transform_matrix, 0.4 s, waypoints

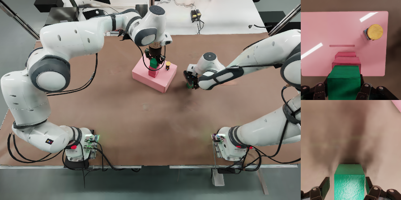R 424 -318 30, 1 0 -100, 93 37 1, 66. L 476 -4 244, 0 1 -100, -49 -87 -1, 49. Camera -52 21 935, 35 1 -94, 0 -100 -1
right matrix: -0.368 0.930 0.008 0.424 0.930 0.368 -0.005 -0.318 -0.007 0.006 -1.000 0.030; gripper: 0.066
left matrix: 0.872 -0.489 -0.001 0.476 -0.489 -0.872 0.009 -0.004 -0.005 -0.008 -1.000 0.244; gripper: 0.049

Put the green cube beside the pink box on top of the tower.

right matrix: -0.368 0.930 0.001 0.432 0.930 0.368 -0.004 -0.312 -0.004 0.000 -1.000 0.019; gripper: 0.002
left matrix: 0.881 -0.473 -0.010 0.474 -0.473 -0.881 0.007 -0.004 -0.012 -0.002 -1.000 0.250; gripper: 0.085
